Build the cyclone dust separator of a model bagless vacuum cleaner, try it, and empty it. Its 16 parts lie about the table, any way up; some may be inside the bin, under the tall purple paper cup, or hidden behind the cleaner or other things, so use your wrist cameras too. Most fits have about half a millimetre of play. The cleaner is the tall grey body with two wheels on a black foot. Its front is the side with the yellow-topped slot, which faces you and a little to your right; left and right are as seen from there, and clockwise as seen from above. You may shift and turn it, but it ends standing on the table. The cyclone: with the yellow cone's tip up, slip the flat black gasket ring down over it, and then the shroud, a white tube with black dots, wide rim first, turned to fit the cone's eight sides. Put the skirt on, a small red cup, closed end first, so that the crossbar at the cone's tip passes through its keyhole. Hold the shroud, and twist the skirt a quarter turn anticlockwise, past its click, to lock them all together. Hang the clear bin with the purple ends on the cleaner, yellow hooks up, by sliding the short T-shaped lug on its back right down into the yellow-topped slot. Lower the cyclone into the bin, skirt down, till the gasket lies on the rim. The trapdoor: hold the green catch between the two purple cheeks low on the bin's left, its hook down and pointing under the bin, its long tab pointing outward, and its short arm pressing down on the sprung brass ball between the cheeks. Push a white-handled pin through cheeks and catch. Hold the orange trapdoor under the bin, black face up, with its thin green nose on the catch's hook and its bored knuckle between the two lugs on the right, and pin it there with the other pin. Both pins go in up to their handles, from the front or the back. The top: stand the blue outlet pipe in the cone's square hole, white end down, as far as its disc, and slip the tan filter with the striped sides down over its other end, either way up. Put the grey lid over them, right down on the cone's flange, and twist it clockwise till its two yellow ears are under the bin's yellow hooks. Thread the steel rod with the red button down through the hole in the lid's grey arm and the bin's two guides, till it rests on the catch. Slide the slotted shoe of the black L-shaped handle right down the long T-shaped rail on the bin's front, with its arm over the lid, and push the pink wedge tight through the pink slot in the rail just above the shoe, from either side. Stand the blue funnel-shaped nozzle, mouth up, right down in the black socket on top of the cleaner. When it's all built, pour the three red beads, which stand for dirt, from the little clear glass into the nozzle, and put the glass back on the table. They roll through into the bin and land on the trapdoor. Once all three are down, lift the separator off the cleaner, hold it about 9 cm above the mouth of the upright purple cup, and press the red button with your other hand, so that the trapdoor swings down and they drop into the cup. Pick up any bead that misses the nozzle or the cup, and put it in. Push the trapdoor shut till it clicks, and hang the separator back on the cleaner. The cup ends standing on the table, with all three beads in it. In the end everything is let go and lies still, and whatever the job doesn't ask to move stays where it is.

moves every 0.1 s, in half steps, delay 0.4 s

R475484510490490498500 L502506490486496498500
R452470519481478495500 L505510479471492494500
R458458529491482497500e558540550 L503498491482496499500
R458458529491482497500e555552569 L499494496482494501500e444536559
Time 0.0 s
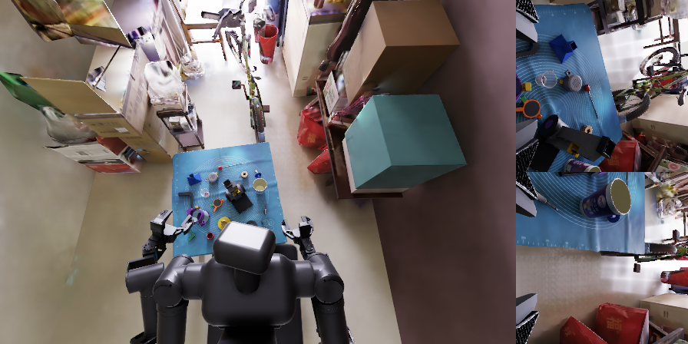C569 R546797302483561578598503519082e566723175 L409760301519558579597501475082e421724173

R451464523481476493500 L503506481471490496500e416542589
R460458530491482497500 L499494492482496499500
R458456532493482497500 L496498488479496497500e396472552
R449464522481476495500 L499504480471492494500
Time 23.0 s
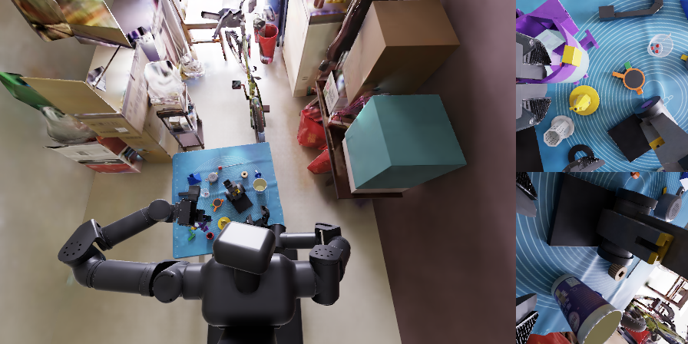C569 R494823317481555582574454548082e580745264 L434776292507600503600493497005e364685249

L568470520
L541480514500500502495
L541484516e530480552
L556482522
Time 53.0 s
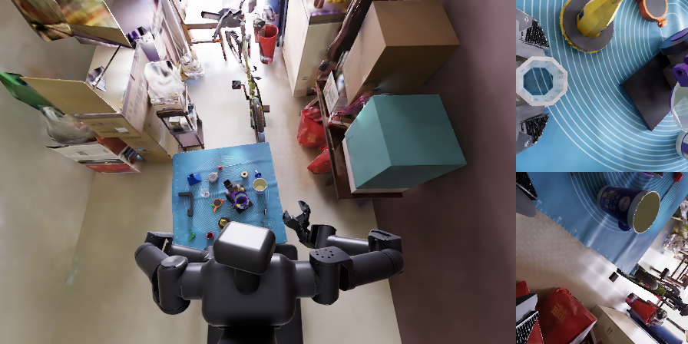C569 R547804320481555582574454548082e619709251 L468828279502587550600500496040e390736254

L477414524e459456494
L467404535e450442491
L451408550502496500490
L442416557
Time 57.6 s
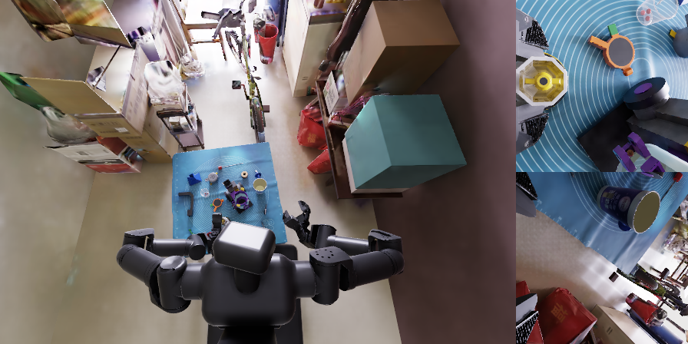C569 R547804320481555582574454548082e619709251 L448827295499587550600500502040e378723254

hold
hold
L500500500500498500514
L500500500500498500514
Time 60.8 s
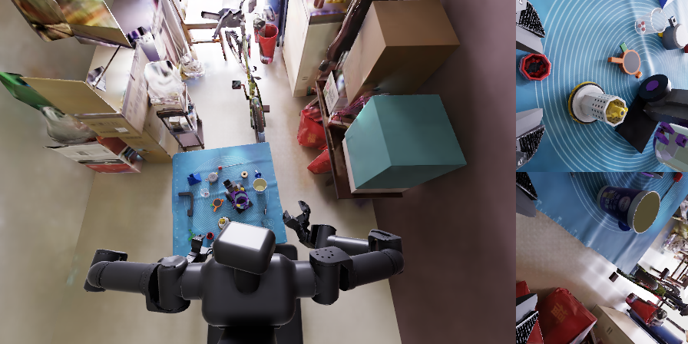C569 R547804320481555582574454548082e619709251 L432818274519577561596497473062e365704236

L496514501506508499500
L496516499504508499500
L498514498502508498500
L498512498502506500500
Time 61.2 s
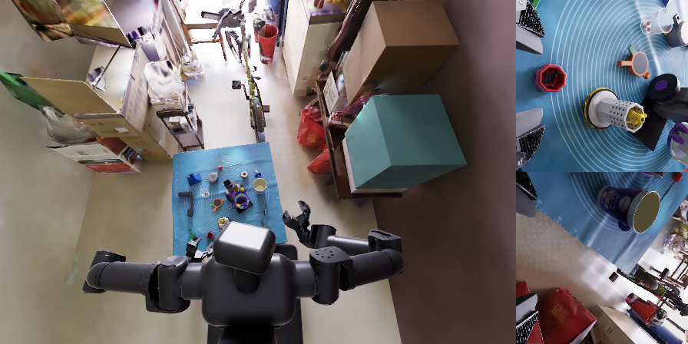C569 R547804320481555582574454548082e619709251 L427821270523575562594498467062e365704235

L498510500504506499500
L500510500504506499500
L498512498502506500500
L502506498
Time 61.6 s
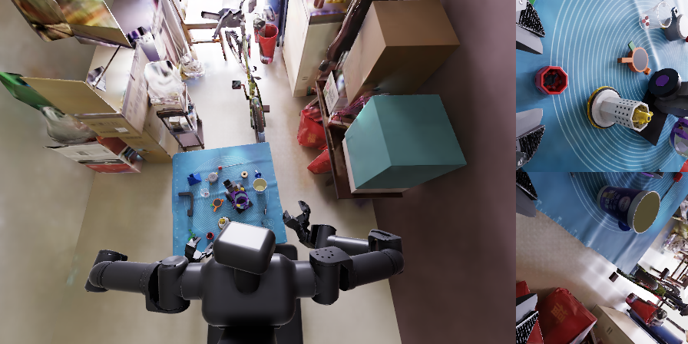C569 R547804320481555582574454548082e619709251 L426824271527573562593498462062e366706235

hold
hold
hold
hold
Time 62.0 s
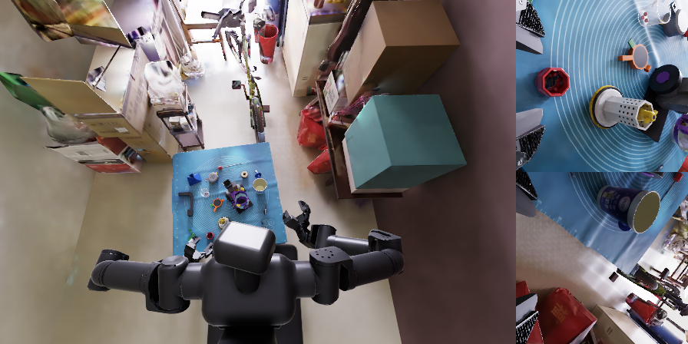C569 R547804320481555582574454548082e619709251 L425825271530572563591499459062e366707236

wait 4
L499500504498514502500
L497498507495530507500
L488494516496534511500
L489490522496532511500
L489490524496532511500
L489490524497532509500
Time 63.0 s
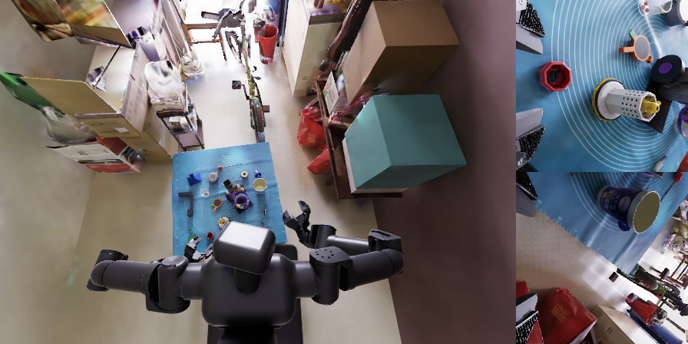C569 R547804320481555582574454548082e619709251 L426826270534573558587498451062e366706236

L493494519501518506500
L492496517499518506500
L496496511495530509500
L491494520499518506500
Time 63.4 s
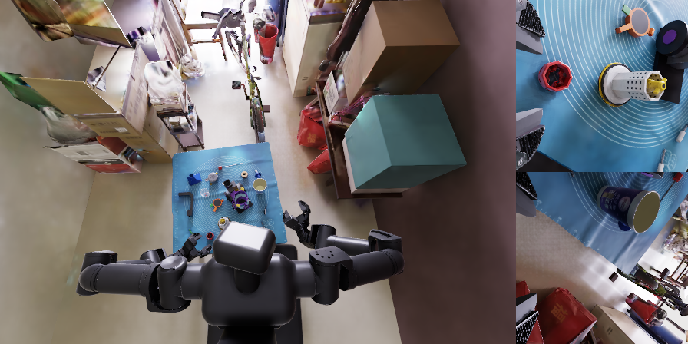C569 R547804320481555582574454548082e619709251 L425825271543579544572500431062e363697235

L495494519499518506500
L495498509495530509500
L494498517497534509500
L496500517497532509500
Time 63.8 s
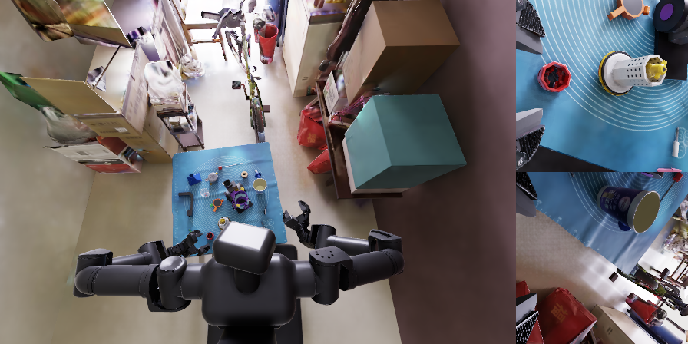C569 R547804320481555582574454548082e619709251 L425824273546582535559501419062e363694234

L498500512499518506500
L500498514
L499500506
L499500504
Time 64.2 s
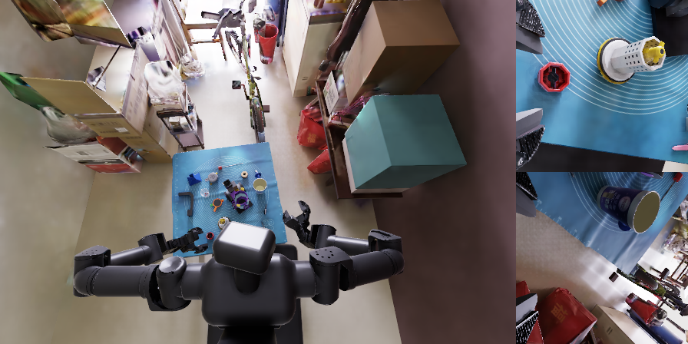C569 R547804320481555582574454548082e619709251 L424825273548585521541500409062e363693235

L497500505
L497500505
L497500505
L497500505
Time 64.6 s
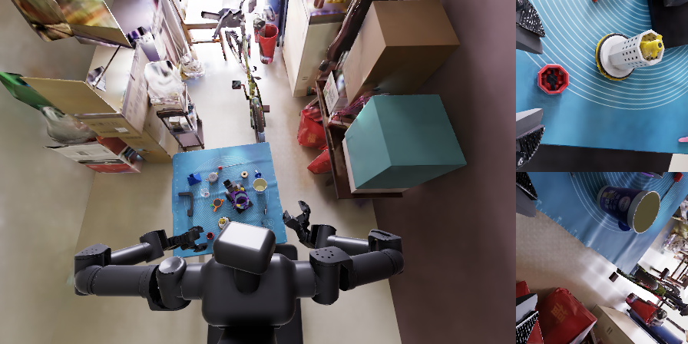C569 R547804320481555582574454548082e619709251 L425825274548586519536500407062e363694236

L499500504
L499500504
L499500504
L499498504
L499498504
L505512507
L511526508
L509520505
L506518501
L505520505
L509520503
L504514501500498498500
L502512500
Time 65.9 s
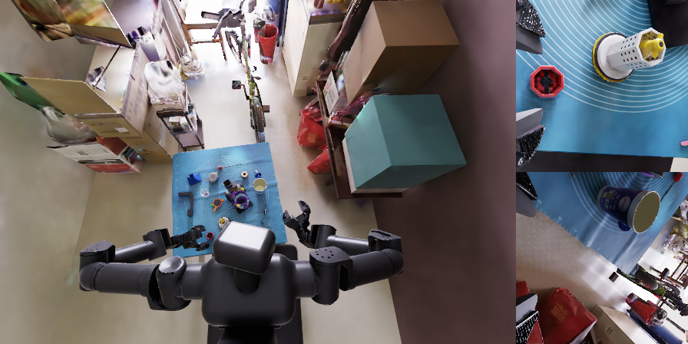C569 R547804320481555582574454548082e619709251 L427828276548586519536501407062e364697239

L502512502
L506510501
L502506502
L500506500
